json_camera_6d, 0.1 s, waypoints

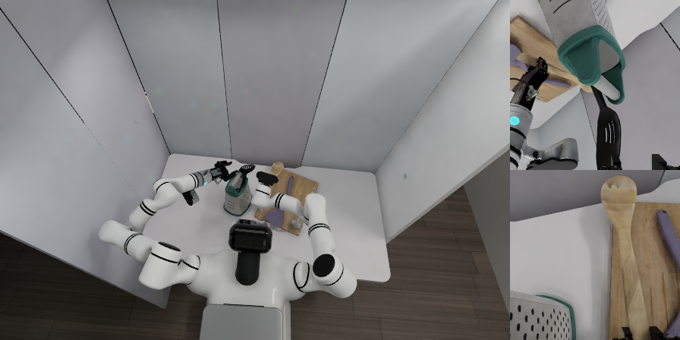R 57 154 1377, 10 20 98, 95 28 -15, 24. L -99 -8 1174, 62 -23 75, -55 -81 20, 38. Camera 1324, 2 -55 -84
{"right": {"position": [0.057, 0.154, 1.377], "rotation": [0.307, -0.938, 0.158, 0.947, 0.285, -0.150], "gripper": 0.024}, "left": {"position": [-0.099, -0.008, 1.174], "rotation": [-0.560, 0.535, 0.632, -0.548, -0.812, 0.201], "gripper": 0.038}}

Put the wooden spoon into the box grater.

{"right": {"position": [0.067, 0.137, 1.345], "rotation": [0.236, -0.961, 0.141, 0.971, 0.229, -0.063], "gripper": 0.000}, "left": {"position": [-0.102, -0.017, 1.159], "rotation": [-0.503, 0.644, 0.576, -0.590, -0.743, 0.316], "gripper": 0.040}}
